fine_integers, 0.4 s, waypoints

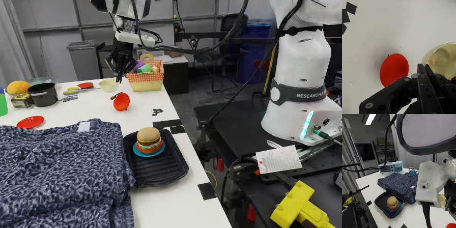R 459 -379 144, 27 12 -95, 89 34 30, 4. Camera 416 467 416, -16 -87 -46, -98 20 -5
45897,-37852,14450,16727,24433,3857,408

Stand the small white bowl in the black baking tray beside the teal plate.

40165,-20668,15284,14278,25945,4176,0
